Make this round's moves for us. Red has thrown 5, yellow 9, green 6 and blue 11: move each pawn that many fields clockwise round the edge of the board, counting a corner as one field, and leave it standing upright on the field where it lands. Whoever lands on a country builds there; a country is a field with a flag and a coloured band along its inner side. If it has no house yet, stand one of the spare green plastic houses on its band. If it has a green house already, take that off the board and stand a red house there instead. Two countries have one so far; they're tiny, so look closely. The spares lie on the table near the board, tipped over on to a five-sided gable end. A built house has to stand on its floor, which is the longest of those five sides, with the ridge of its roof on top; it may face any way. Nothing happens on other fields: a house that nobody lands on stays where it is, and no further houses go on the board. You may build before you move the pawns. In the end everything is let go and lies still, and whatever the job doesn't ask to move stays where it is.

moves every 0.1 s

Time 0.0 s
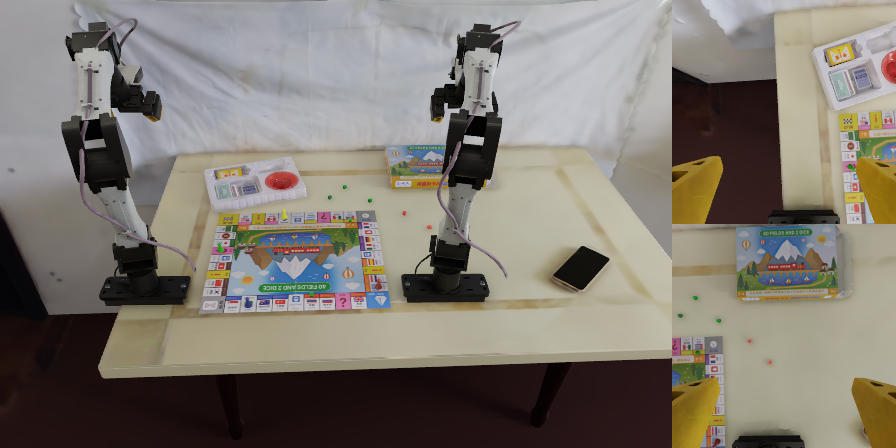C538 R576652553501588548600498501094 L379650549502588548600500498094

R498502501
R497504501501500500500
R488515505504500500490
R479523508508499500490
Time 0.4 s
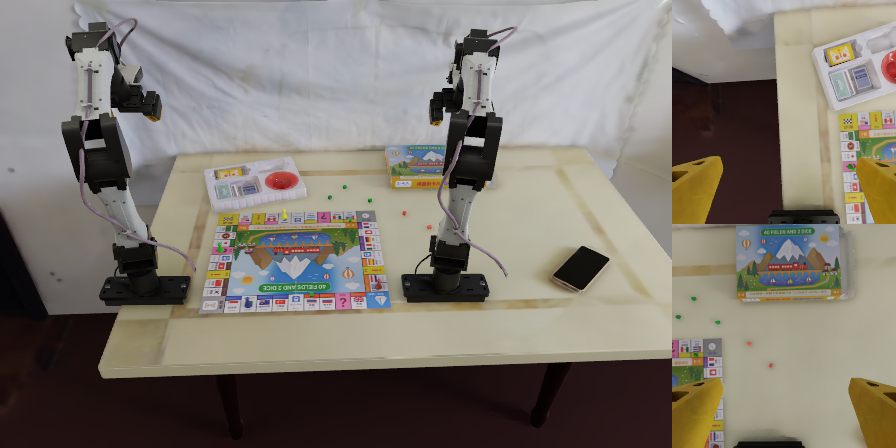C538 R575655554501588548600498501089 L379650549502588548600500498094

R467535508511499501482
R462542509513500502486
R459550509512502502480
R459553509512503502486
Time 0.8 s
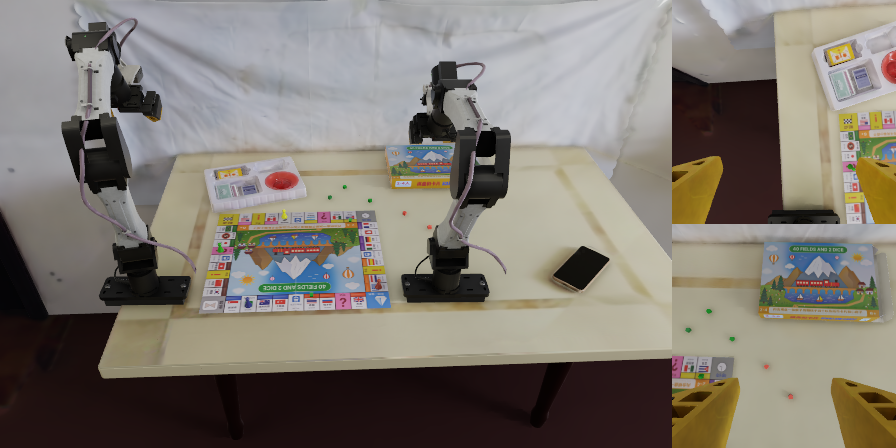C538 R559673560496578563600499508061 L379650549502588548600500498094

R461554510512504502480
R463554511512505502486
R464554511512505501484
R464556512512505501490
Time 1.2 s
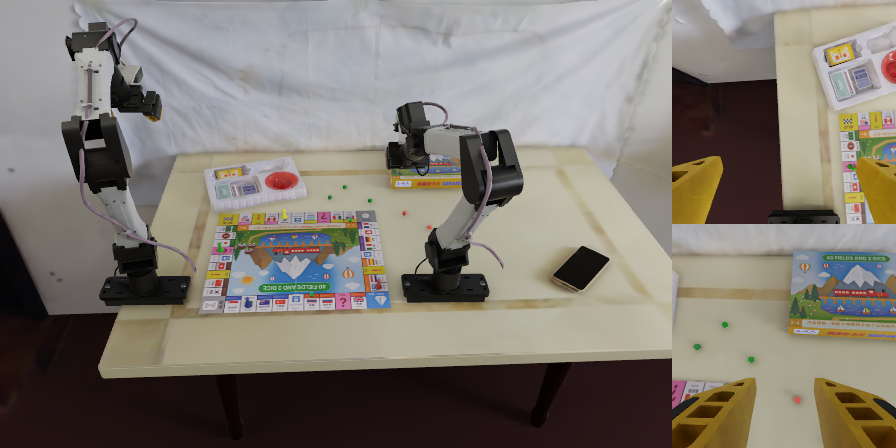C538 R543691566491565576599501510038 L379650549502588548600500498094

R465559511511505500495
R467560511510504499500
R472556509509504498500
R476552508508504498500
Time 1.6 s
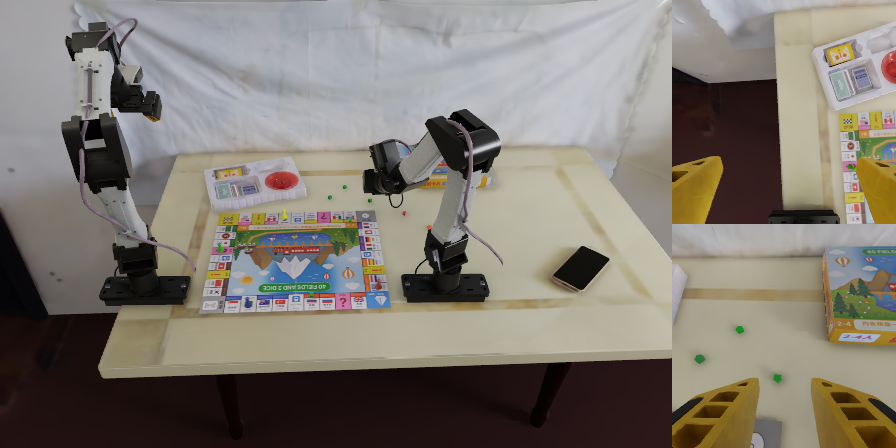C538 R529711571489553584599502511036 L379650549502588548600500498094

R486542504505504498500
R494534502503504497500
R500519501502504498500
R501510500501503499500
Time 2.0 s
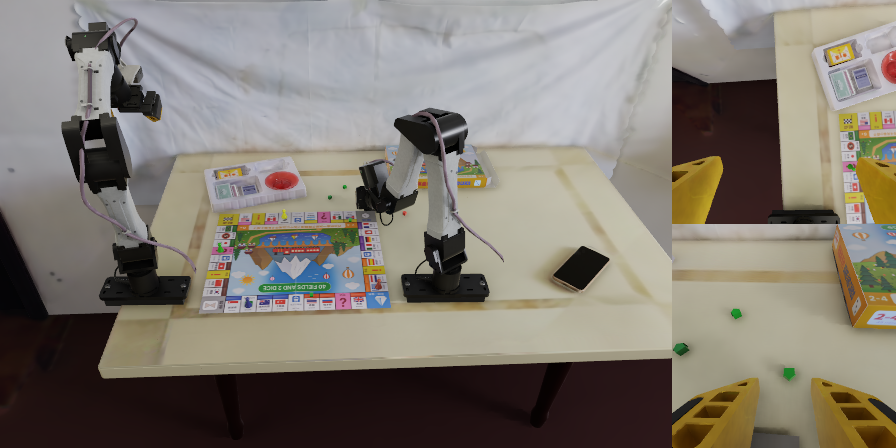C538 R526722572492551586600500509036 L379650549502588548600500498094

R501502500
hold
hold
hold
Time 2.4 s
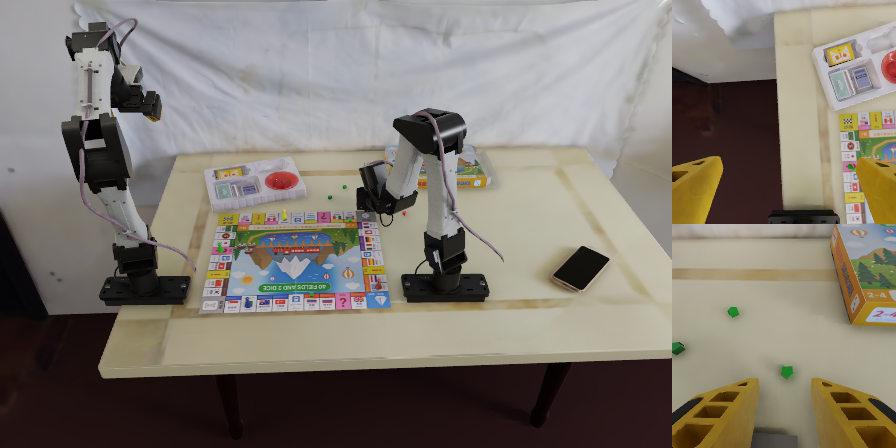C538 R526722572493550586600500509036 L379650549502588548600500498094

R499505505502500500500
R499512509
R501517512500498498500
R500514515500497498500
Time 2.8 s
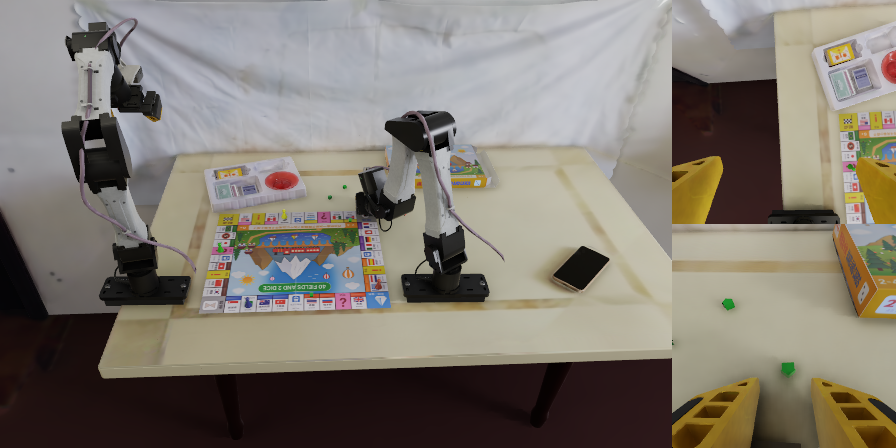C538 R526727573493550586600499508036 L379650549501588548600500498094

R498505515501496500500
R495499513502496501500
R495499508501497500500
R496499507
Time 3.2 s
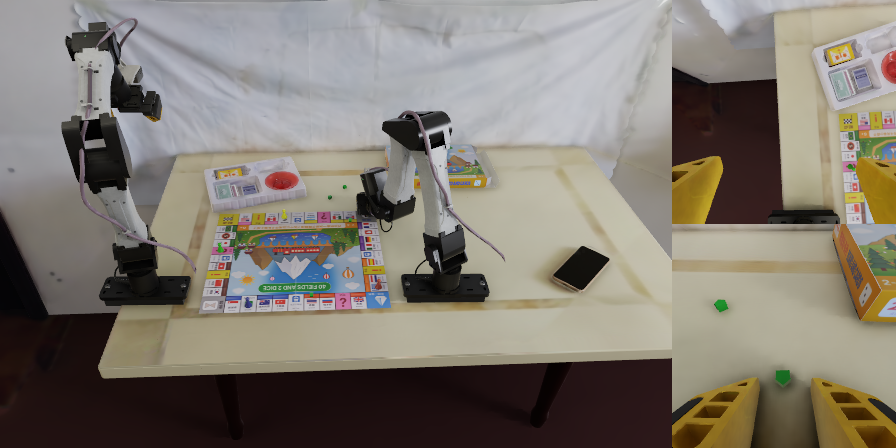C538 R527728575493549587600499509036 L379650549501588548600500498094

R496499507
R496499506
R496499506
R497499505
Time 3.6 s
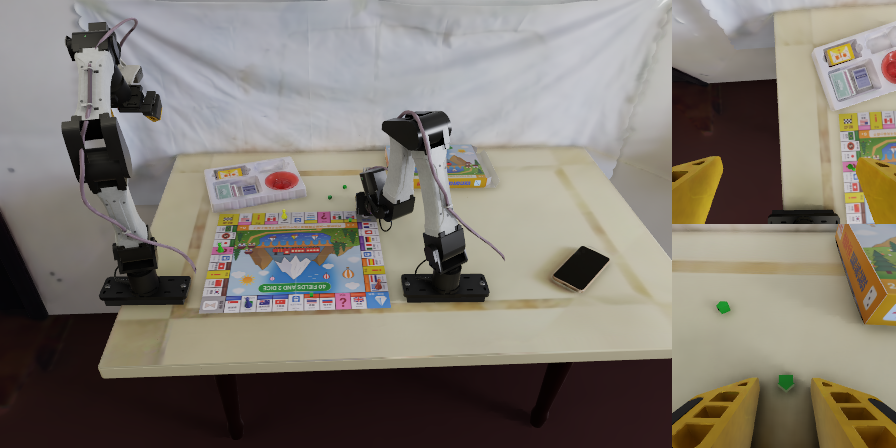C538 R526728575492549587600499510036 L379650549501588548600500498094

R498499504
R499499502
hold
hold
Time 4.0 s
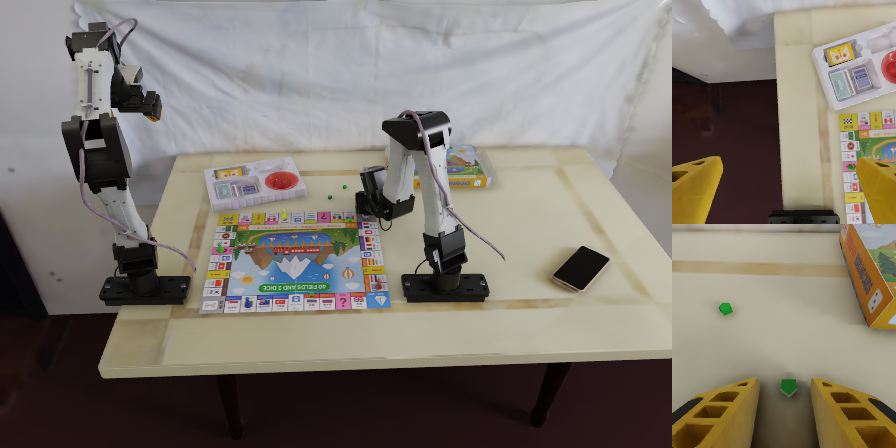C538 R526728576491549587599499511036 L379650549501588548600500498094

hold
R500499501500500501471
R501499500500500501471
R501499500500500500488
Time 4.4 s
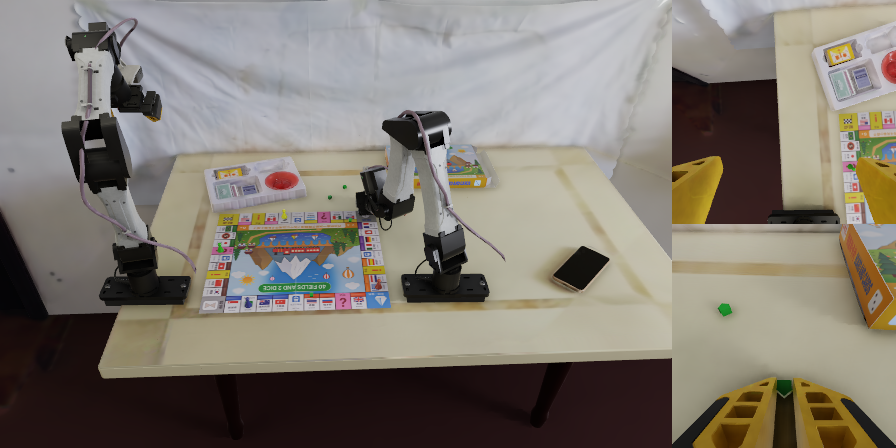C538 R526728577491549587599499511010 L379650549501588548600500498094

hold
hold
hold
R500495500
R500490500
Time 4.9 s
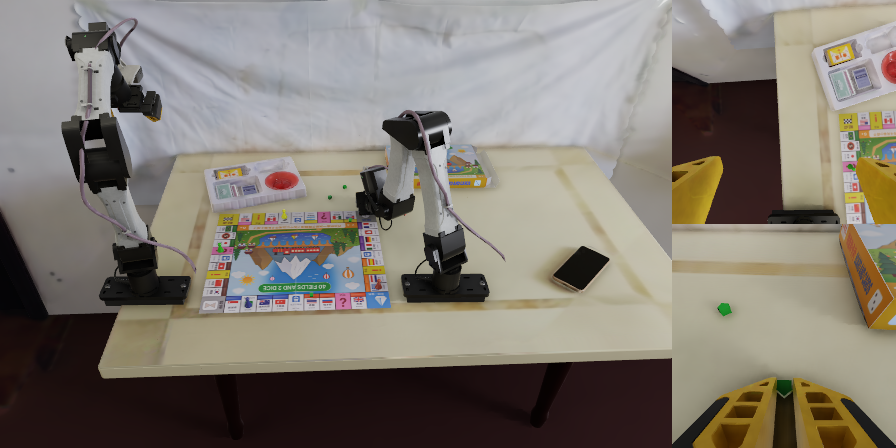C538 R526728576491550586599499511010 L379650549501588548600500498094

R500477499
R499464501
R496462501501499502500
R494467500499497503500
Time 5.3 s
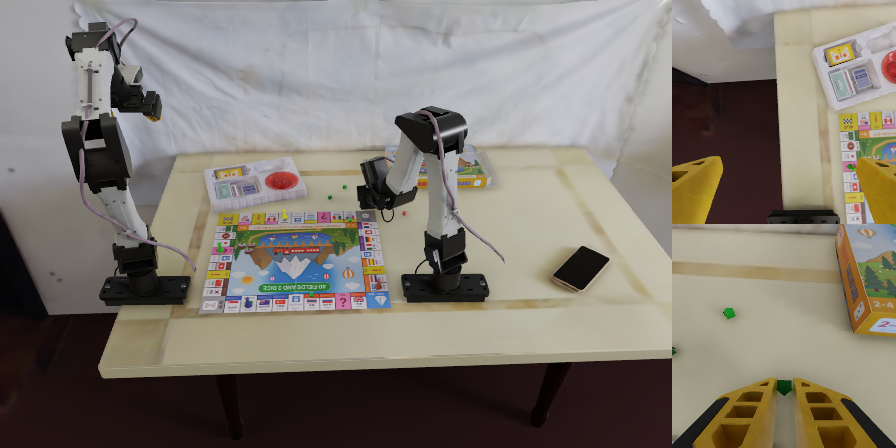C538 R527722574492554583599497512010 L379650549501588548600500498094

R492479490490494502500
R490486482483490501500
R486485477478487501500
R482483476475486501500
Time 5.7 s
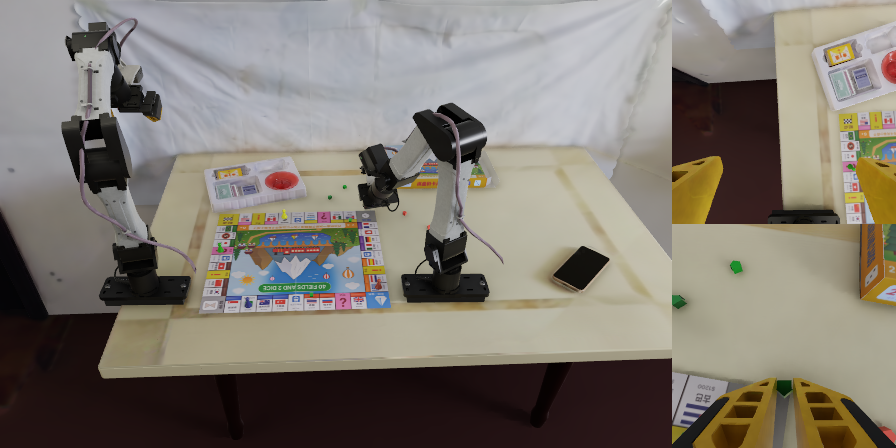C538 R527722565490577563597494522010 L379650549501588548600500498094

R480483475474484499500
R479484475474483498500
R479487474474483496500
R479491473474482494500
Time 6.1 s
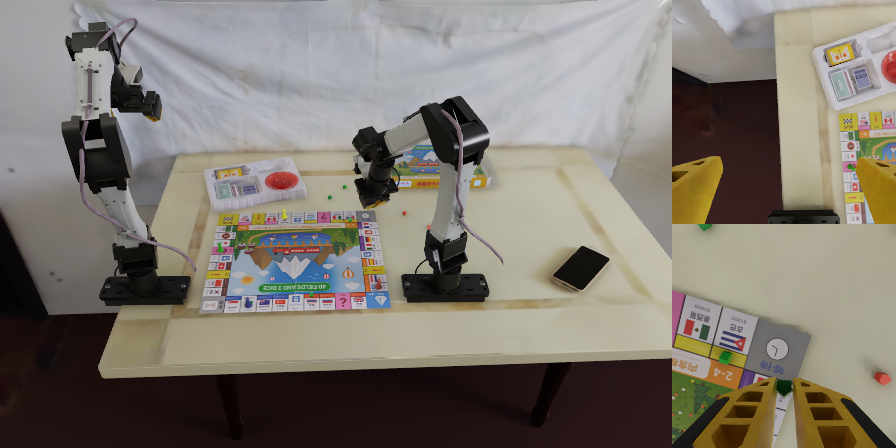C538 R525718554491595529593497537010 L379650549501588548600500498094

R481498471473482490500
R480500468472481488500
R480500469473481487500
R481500470474481486500
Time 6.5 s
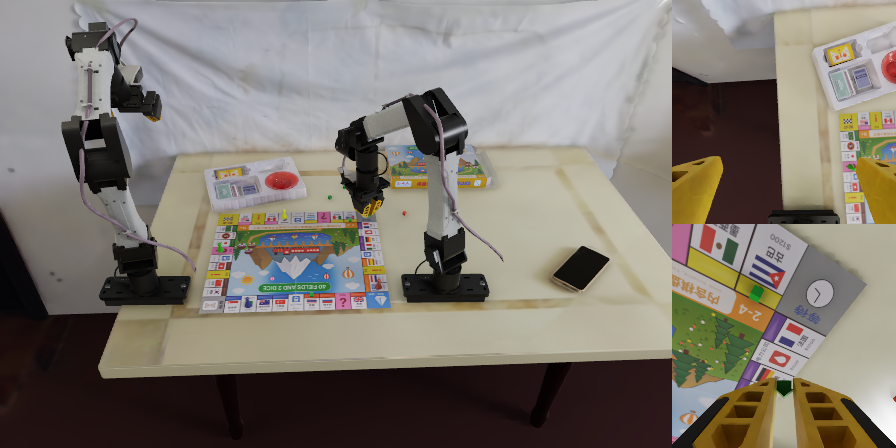C538 R522718542507599493584498554010 L379650549501588548600500498094

R483503471477482485500
R485507473480484486500
R488515480486488490500
R491522487490491493500
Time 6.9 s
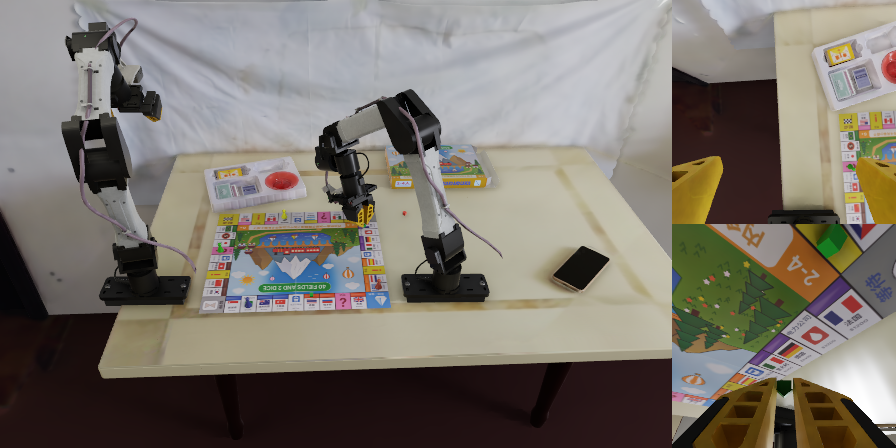C538 R519720534525593473575499566010 L379650549501588548600500498094

R494519493494495496500
R495515495497496498500
R495508497
R495505498
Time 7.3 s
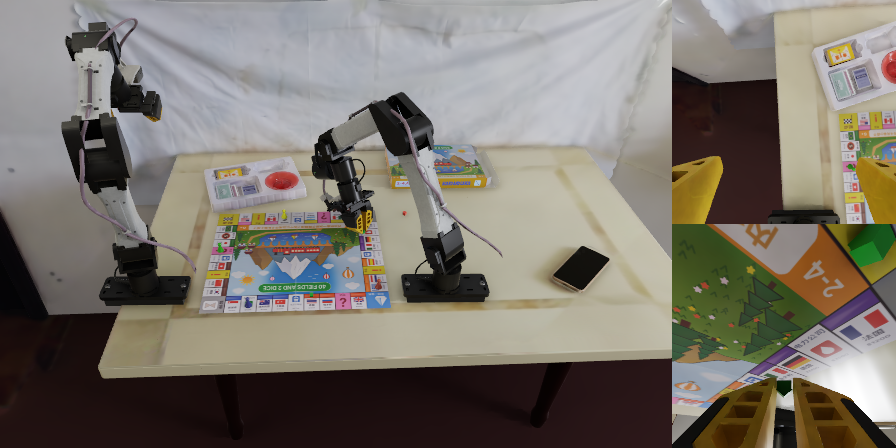C538 R518724533528591470573499568010 L379650549501588548600500498094

R496505498
R496505498
R496505498
R496505498
R497504498
R498503499
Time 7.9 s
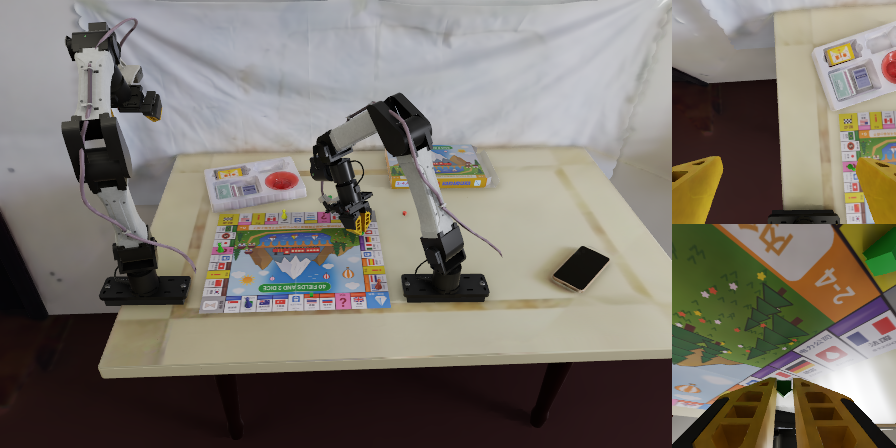C538 R518725532529591471572499569010 L379650549501588548600500498094

hold
hold
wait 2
R500504500
R500508500
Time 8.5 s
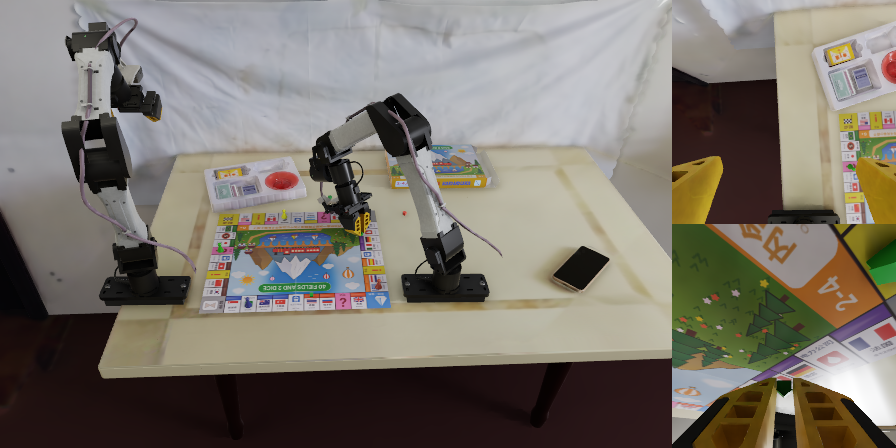C538 R517726533528592471572499569010 L379650549501588548600500498094

R501510499
R504510497
R505508495
R506506494498500498500
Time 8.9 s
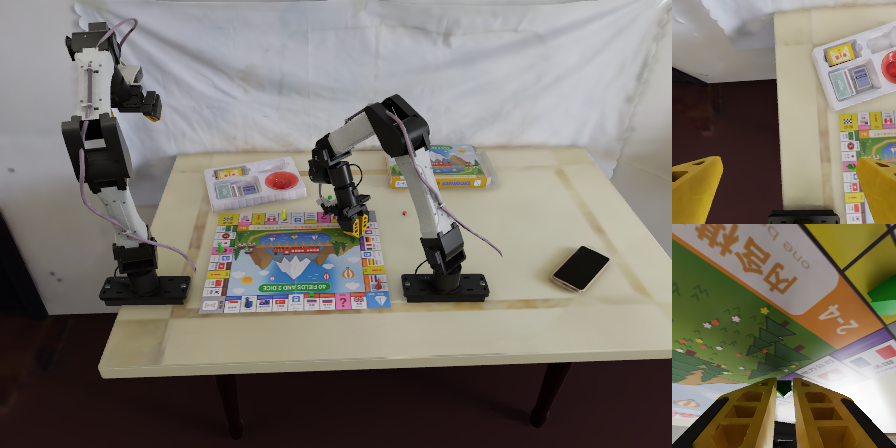C538 R516728534527592473572499569010 L379650549501588548600500498094

R506504494498500498500
R506503494498500498500
R506503494498500498500
R506503494498501498500
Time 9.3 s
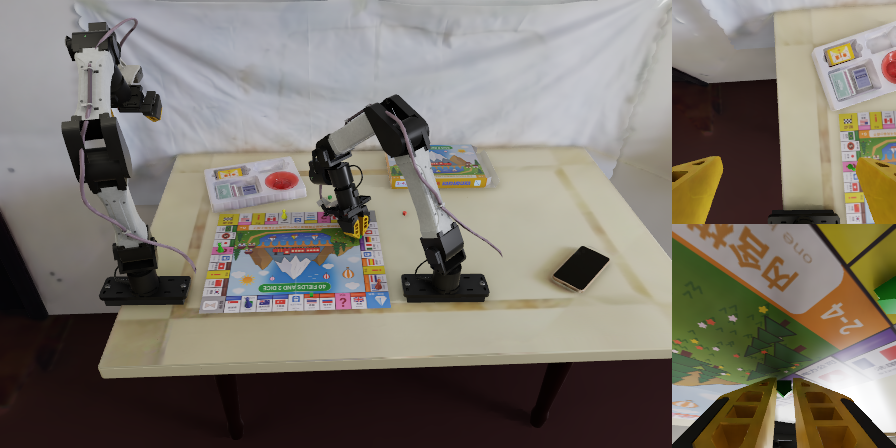C538 R517728533528592472572499570010 L379650549501588548600500498094

R504502496
R503501497
R502501498
hold
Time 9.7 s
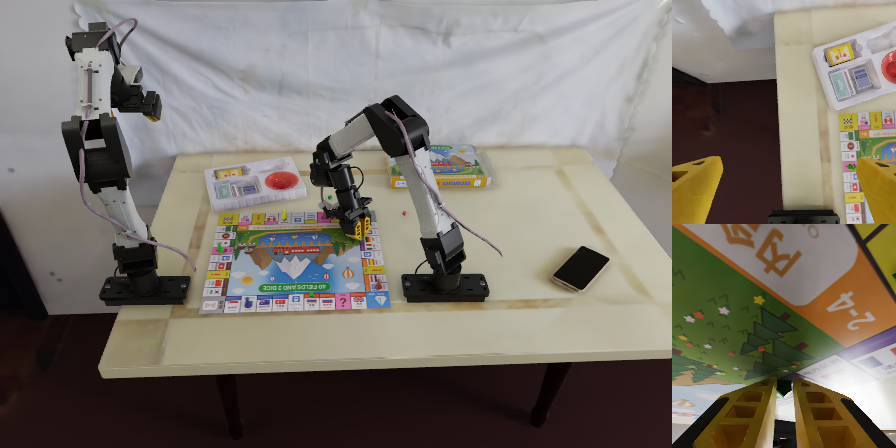C538 R518729532529591471572499570010 L379650549501588548600500498094

hold
hold
R500500501500500500525
R500500501500500500525
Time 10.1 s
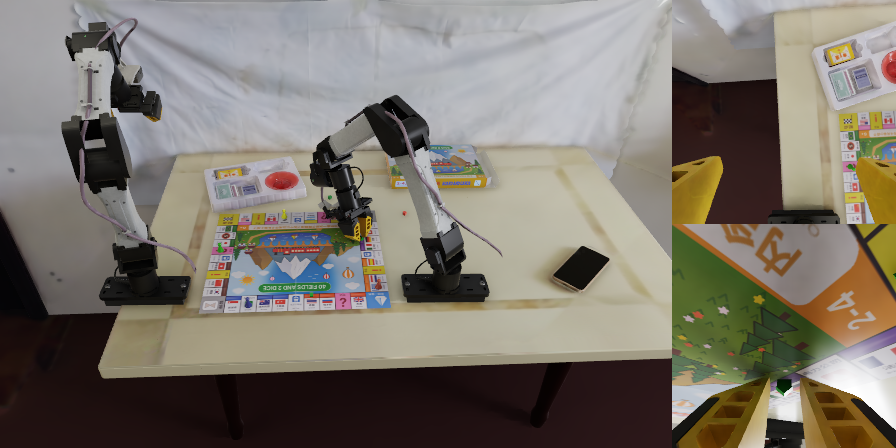C538 R518729532529591471572499570027 L379650549501588548600500498094

R500500501500500500515
R499500501
R500500501
R499500501
R499499501
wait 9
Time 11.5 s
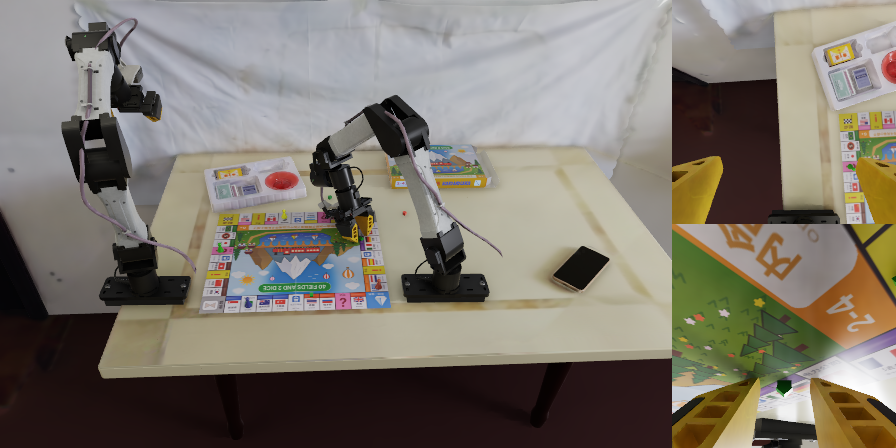C538 R517729532529591471572500570035 L379650549501588548600500498094

hold
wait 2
R500496499
R501492499
R500479500
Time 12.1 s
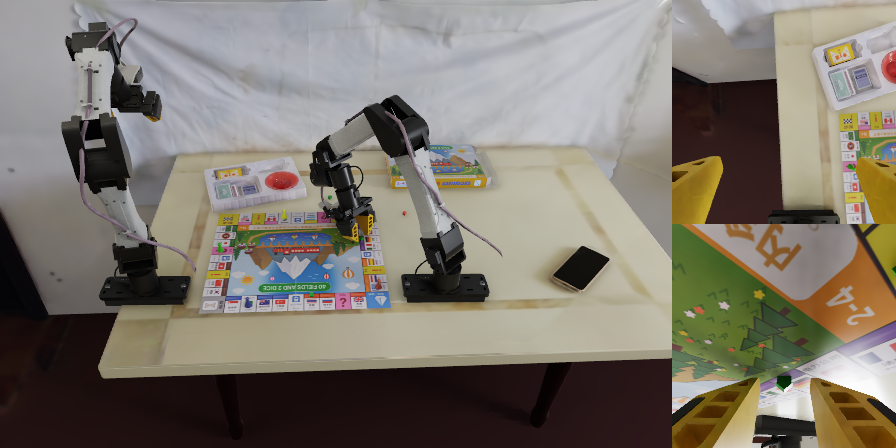C538 R518728532530590469572500570035 L379650549501588548600500498094

R499468501
R494467509503500503500
R491470515506500506500
R484479531508498508500
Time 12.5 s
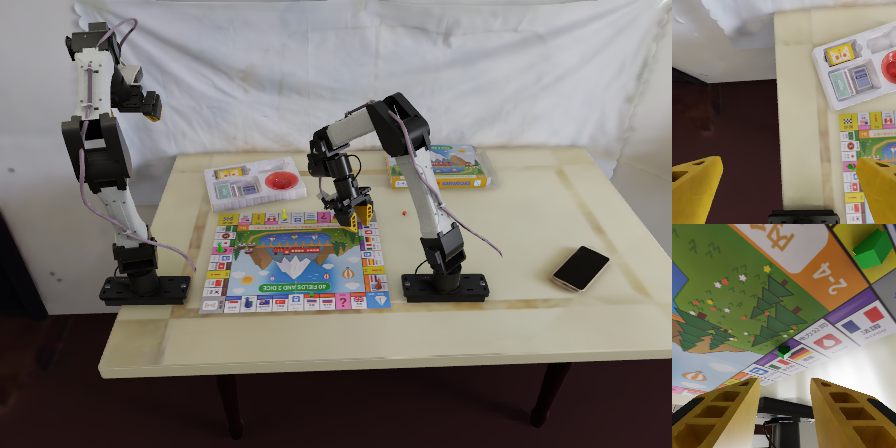C538 R517721533531590469572499570035 L379650549501588548600500498094

R481485544510497509500
R476492561511495511500
R477500569510494510500
R477504573510492509500
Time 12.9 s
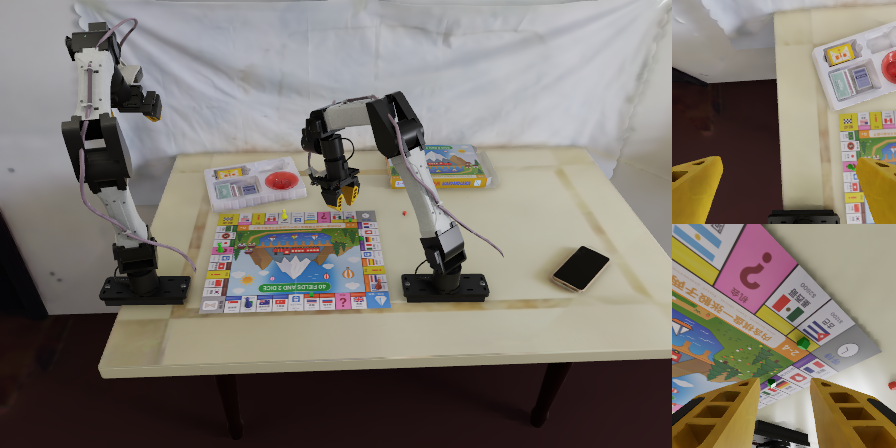C538 R505717554517597481570502571035 L379650549501588548600500498094

R477502574511491509500
R479502568512491509500
R482504562512492510500
R489509544508493506500
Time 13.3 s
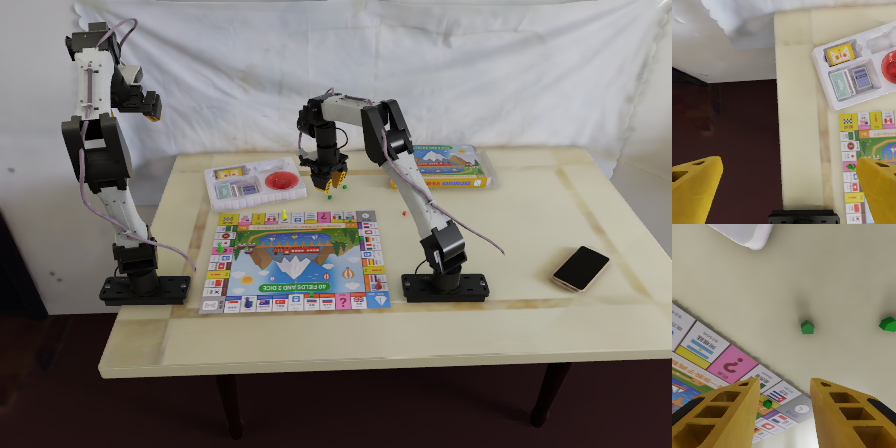C538 R497718575506600494566501575035 L379650549501588548600500498094

R494514531504495502500
R499514517502496499500
R502512509501498498500
R505505505
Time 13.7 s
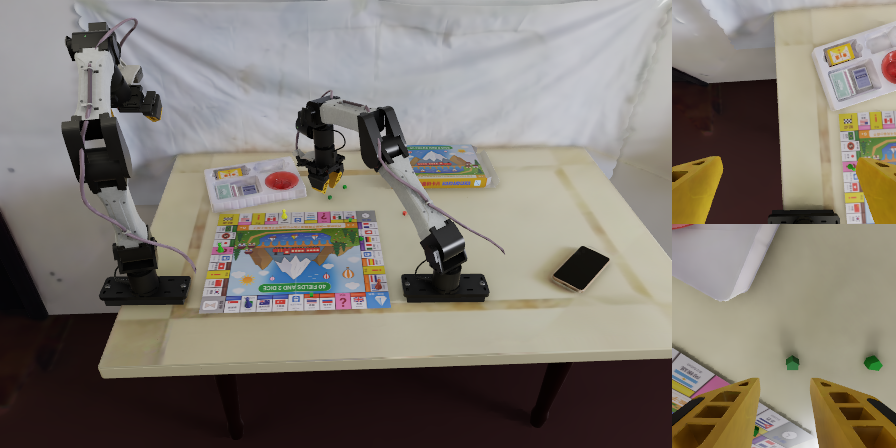C538 R495722580504600496564501577035 L379650549501588548600500498094

R504501505
R504501505
R504501505
R504501505
R504501505
R504500504
R504500504
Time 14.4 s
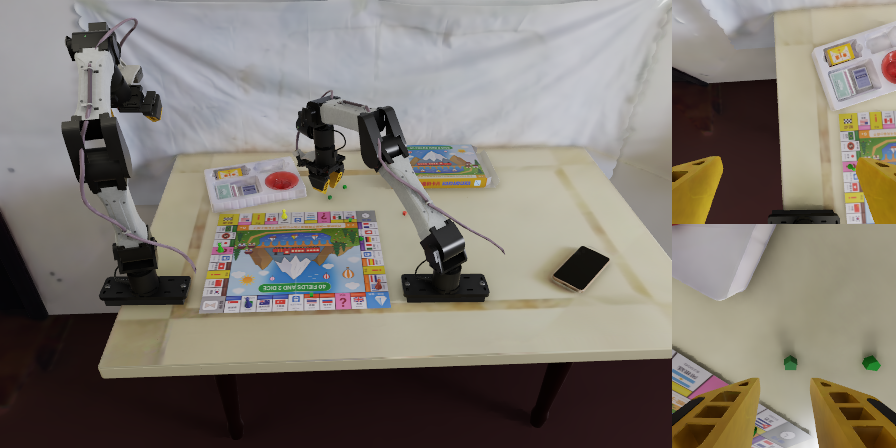C538 R495722580505600496563500577035 L379650549501588548600500498094

R503501503
R501501502
hold
hold
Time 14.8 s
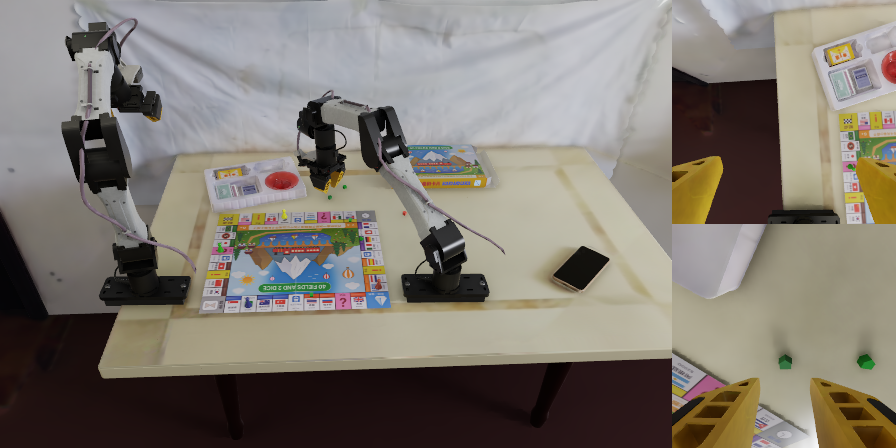C538 R496723581506600496563499578035 L379650549501588548600500498094

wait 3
R500507500499500499500
R500515500497499498500
R500520500496499496500
R501520498495499495500
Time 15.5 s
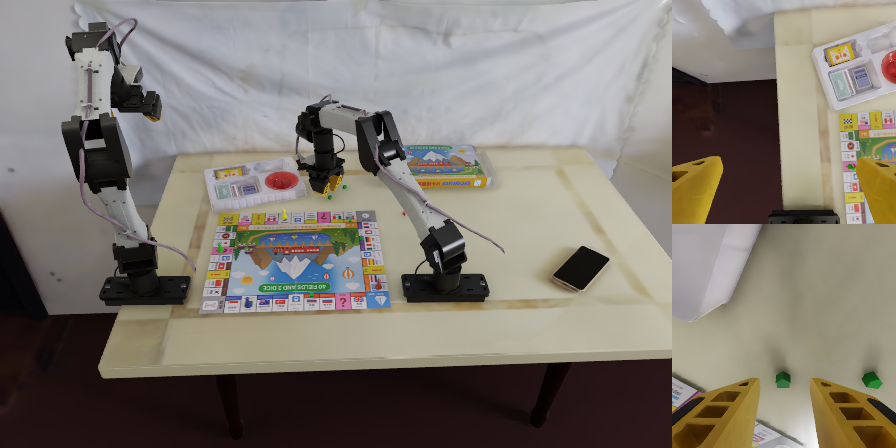C538 R495727582507600494563500578035 L379650549501588548600500498094

R502513497496500496500
R501506498
R500501498
R501501497
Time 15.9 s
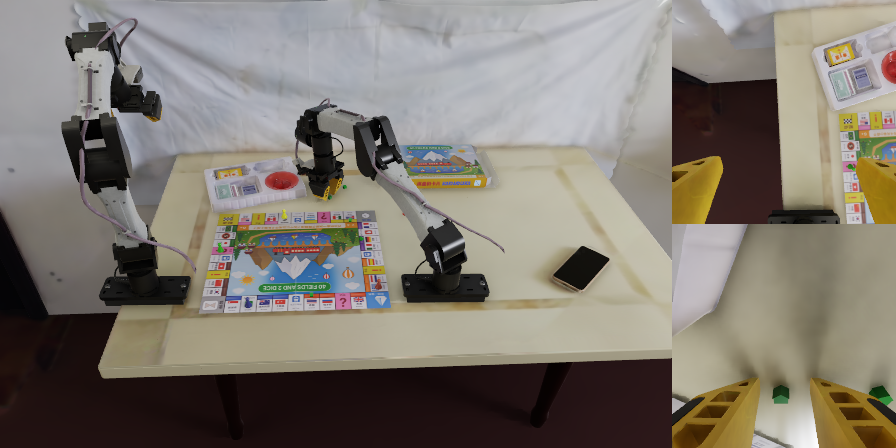C538 R495730582509599493563500578035 L379650549501588548600500498094

R501500496
R502500496
R502501496
R501501496
R501501497
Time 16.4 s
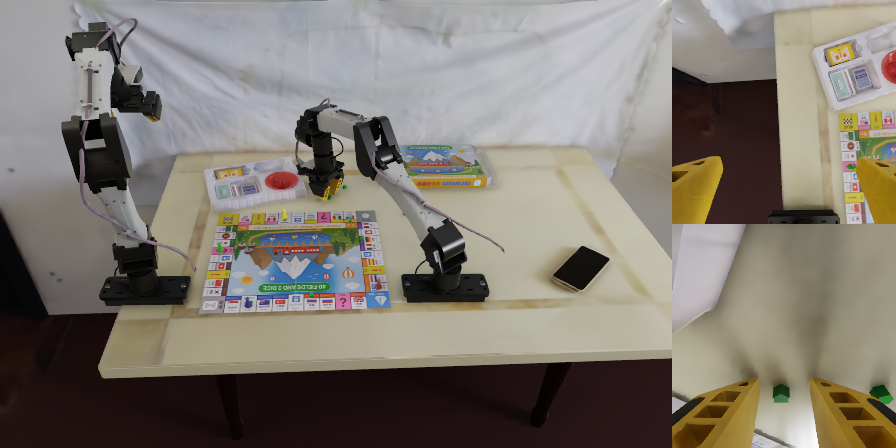C538 R496730582509599492563500578035 L379650549501588548600500498094

R501501497
hold
hold
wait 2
R501500499500500499472
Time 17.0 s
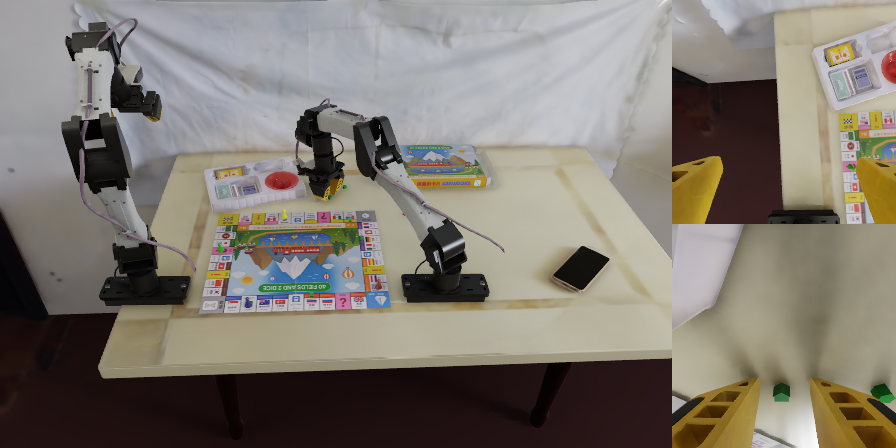C538 R496730581510599492563500578027 L379650549501588548600500498094

R501501499500500499472
R500501499500500500487
hold
hold
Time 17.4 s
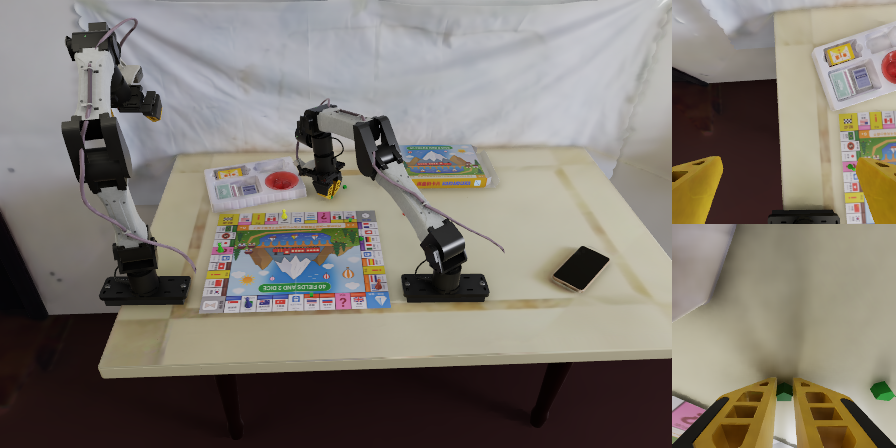C538 R496730581511599492563499578010 L379650549501588548600500498094

hold
R500496499500500501504
R500492499
R499478500503500505500
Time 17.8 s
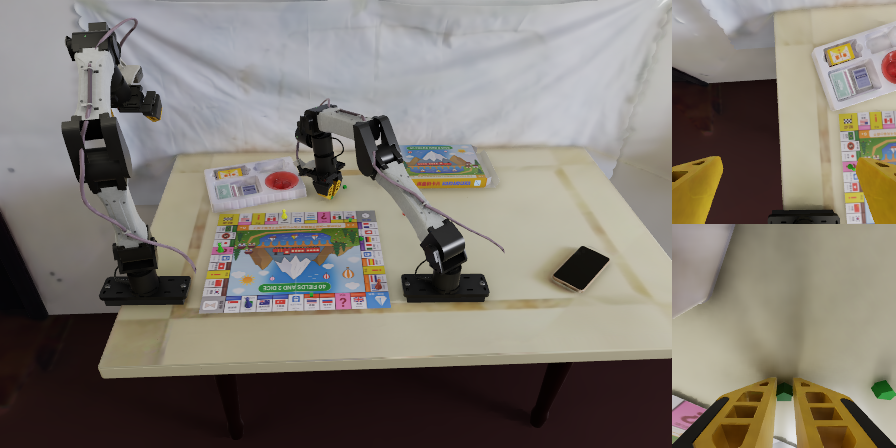C538 R497730581511599492563500578010 L379650549501588548600500498094

R497464501507500509500
R491459499509499511500
R484455499510498512500
R467461491510494514500
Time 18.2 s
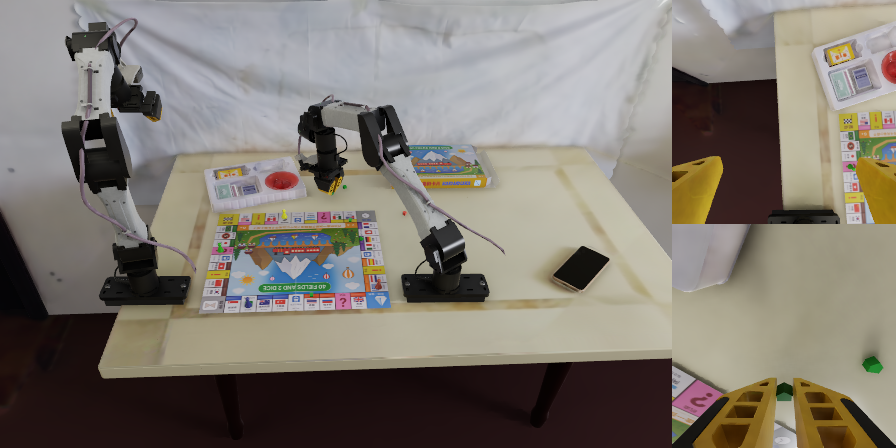C538 R497724580506600498563498578010 L379650549501588548600500498094

R454472481509491514500
R437479468512487521500
R428480461516485528500
R428475457516485532500
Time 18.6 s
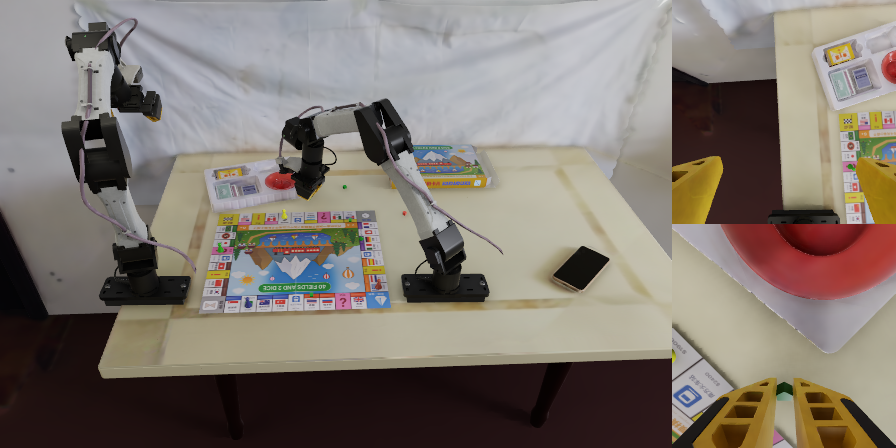C538 R478725572484598515552495585010 L379650549501588548600500498094

R431471457515486534500
R432474457513486535500
R433479454511485534500
R433481453508484534500
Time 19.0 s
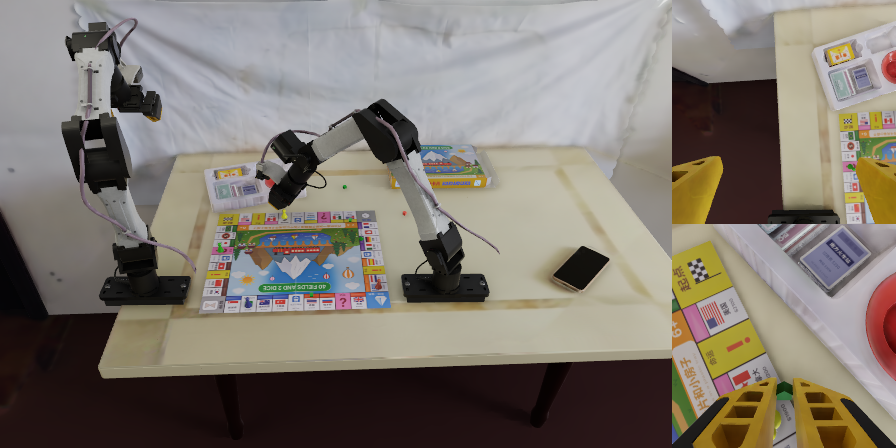C538 R455722561447580529540494591010 L379650549501588548600500498094

R433481452507483534500
R438482456506484532500
R444490458504485528500
R462512465499488518500
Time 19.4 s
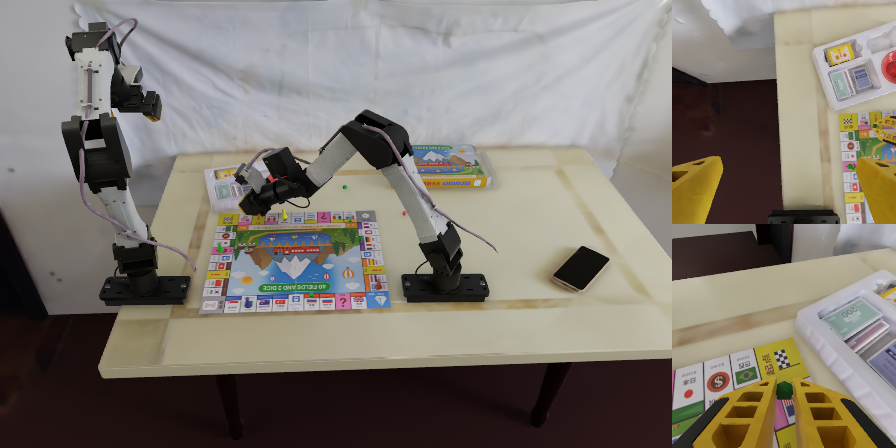C538 R435716550417549527528494596010 L379650549501588548600500498094

R476526473497491510500
R487521483497494505500
R491510489497496503500
R493499491498496503500
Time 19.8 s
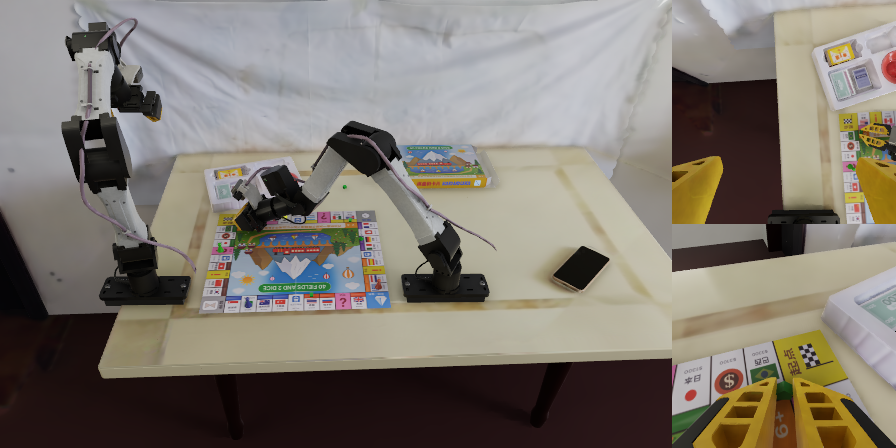C538 R432724547415547524525498597010 L379650549501588548600500498094

R492495492499496503500
R492495492499497503500
R493495492499497503500
R493495492499497503500
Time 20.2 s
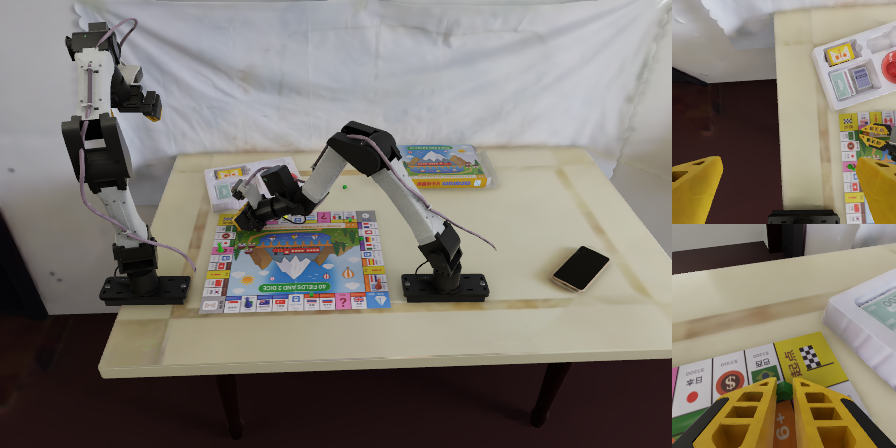C538 R432724547414546523525498597010 L379650549501588548600500498094

R493496492500497502500
R494497493500497502500
R495497496
R497497499
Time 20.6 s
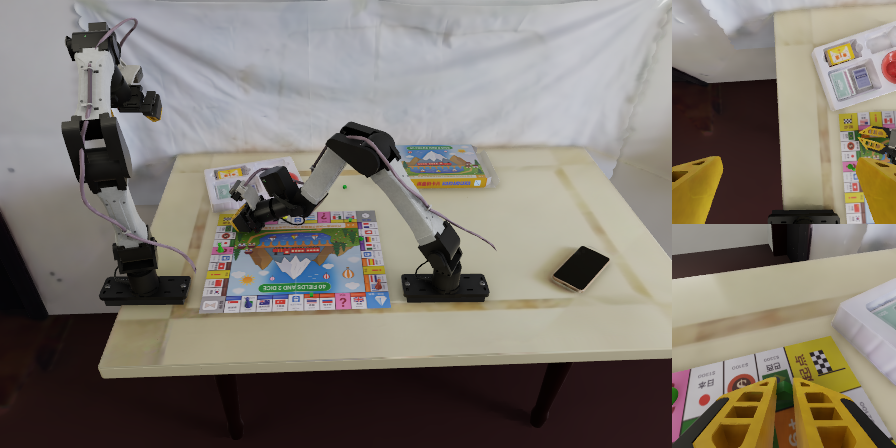C538 R431724545413545521523499597010 L379650549501588548600500498094

R498497501
R498497501
R498497502
R499497502
R499497502
R499497502
R499497502
R499498501
R499498501
R499498501
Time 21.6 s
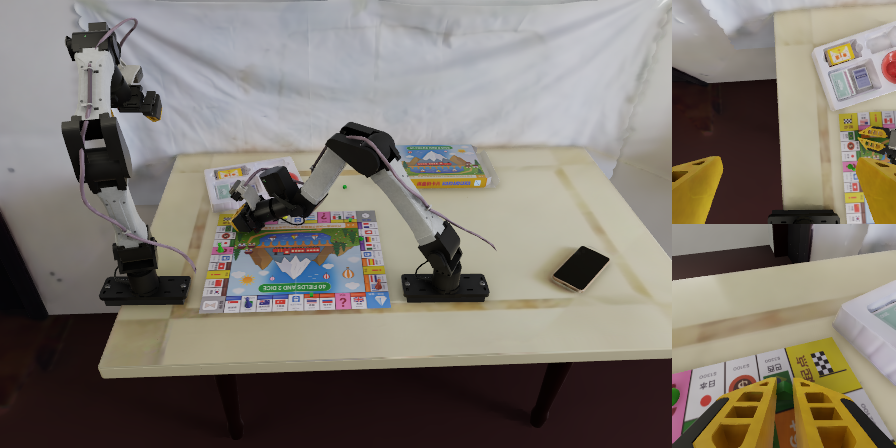C538 R430723545413545521523499597010 L379650549501588548600500498094

hold
hold
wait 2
R500504500
R501508499
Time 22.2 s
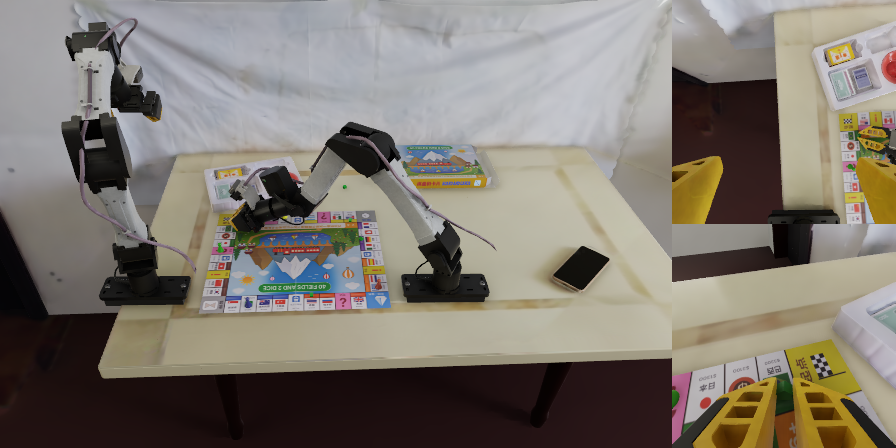C538 R430723545413544521523499597010 L379650549501588548600500498094

R501511499499499499500
R502514497
R502510498
R502506498
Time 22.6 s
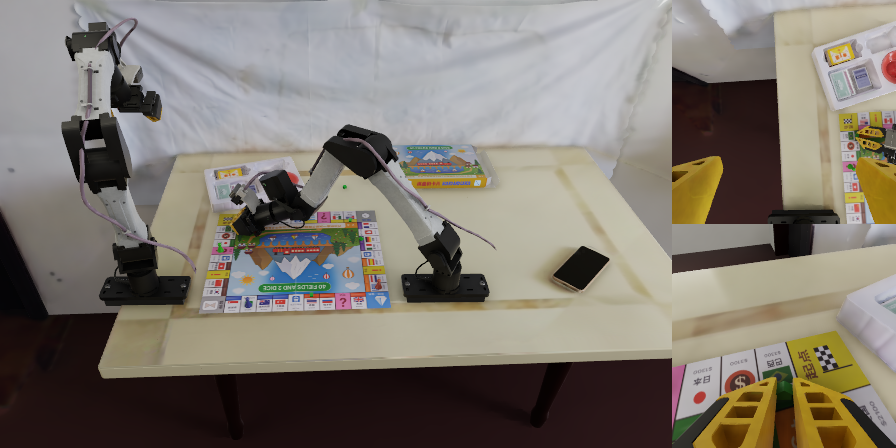C538 R430726544413545520522499598010 L379650549501588548600500498094

R501503499
R501503499
R501503499
R501503499
R501503499
R501502499
R501502499
R501501499
R502502500
R501502500
R501502500
R502502500
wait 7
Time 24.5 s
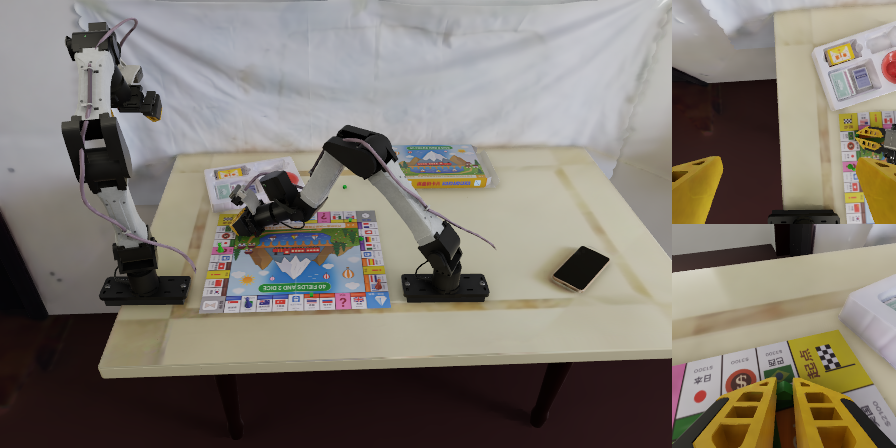C538 R430727544413545520522499598010 L379650549501588548600500498094

hold
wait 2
R501500499
R502501499
hold
